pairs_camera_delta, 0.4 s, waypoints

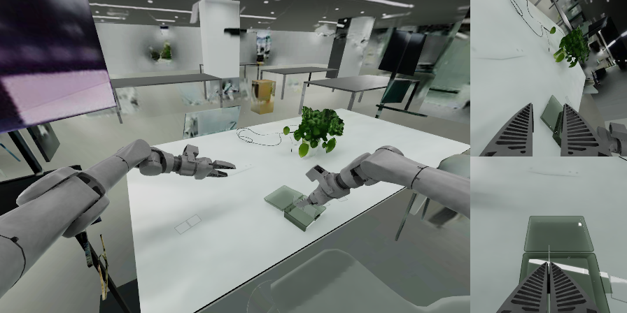R 283 212 833, -34 53 78, 77 -32 55, 1. L -29 64 850, 77 15 62, 58 -57 -58, 56. Base. Camera 671, 0 -87 -50

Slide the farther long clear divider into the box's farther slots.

R: position x=+0 y=+3 z=+2 rotation rx=+0.0 ry=+0.1 rz=+0.0 grip=-1 | L: position x=+0 y=+0 z=+0 grip=+2
